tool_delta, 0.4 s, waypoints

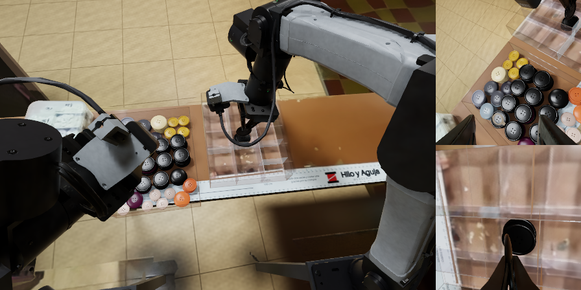R 90 489 275, -13 96 -23, -12 21 97, 4. L -119 353 148, 27 63 73, 71 38 -60, 47. Camera 558, 5 91 42, 100 -5 0

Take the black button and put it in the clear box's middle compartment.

R497502513501500500496 L500500500500500500501
